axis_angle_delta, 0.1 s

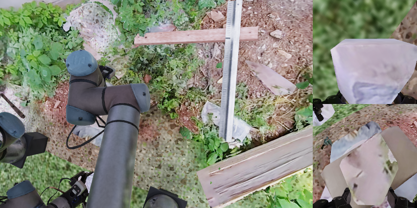R 351 -14 184, -32 10 -94, 57 81 -10, 65. L -9 -51 74, 36 -18 -91, 74 65 16, 78. Camera 405 -364 955, 1 18 -98, 33 -93 -17

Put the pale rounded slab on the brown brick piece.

right position: 0.0 0.0 0.0; gripper: 8.7
left rotation: -0.91 0.41 -0.04 0.1; gripper: 3.8
